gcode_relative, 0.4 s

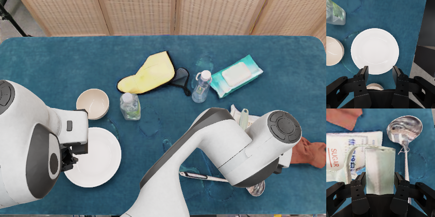R 358 -268 98, 0 0 -100, -94 34 0, 50. L 359 201 243, 0 0 -100, -100 -10 0, 45. Camera 226 -34 874, 36 0 -93, -2 -100 0

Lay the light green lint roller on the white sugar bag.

T1 G91 G1 X24.6 Y-25.4 Z-18.7 A0.0 B0.2 C-3.1 S9.8
